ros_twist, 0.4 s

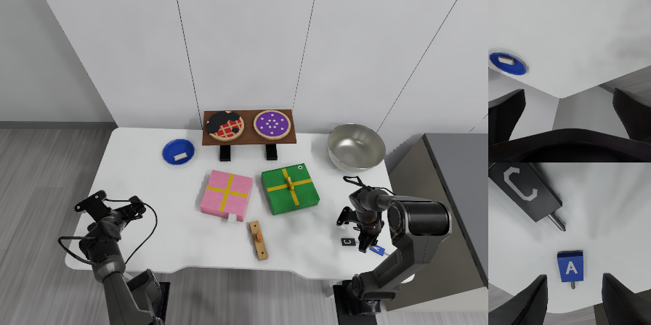R 167 -394 49, -20 -38 -90, 83 -55 4, 42. L 204 390 200, 60 21 -77, -53 83 -19, 100. Camera -131 37 982, 54 -1 -84, -1 -100 0

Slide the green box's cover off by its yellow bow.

right_twist: {linear: {x: 0.068, y: 0.088, z: 0.034}, angular: {x: 0.10, y: -0.29, z: -0.32}}
right_gripper: {position: 0.042}
left_twist: {linear: {x: 0.000, y: 0.000, z: 0.000}, angular: {x: 0.00, y: 0.00, z: 0.00}}
left_gripper: {position: 0.100}
